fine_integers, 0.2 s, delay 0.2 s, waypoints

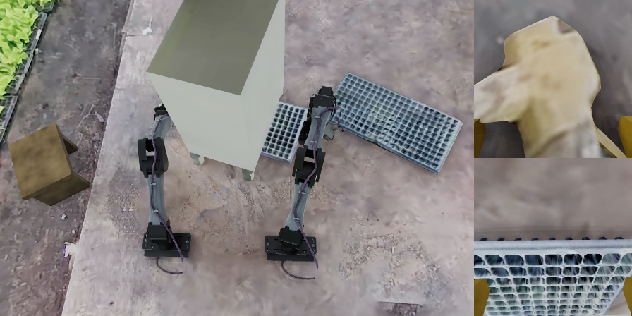R 454 -320 112, 6 24 -97, -95 30 2, 93. L 636 309 22, 64 27 -72, 39 -92 1, 92. Camera -247 -204 1463, 39 12 -91, 5 -99 -11
45374,-31967,11152,-17435,23721,2339,9300,63589,30893,2191,-27325,-5626,-10962,9205

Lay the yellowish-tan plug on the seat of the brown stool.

45290,-31943,11138,-17365,23811,2212,9300,64075,31113,1211,-27643,-5146,-10578,9289
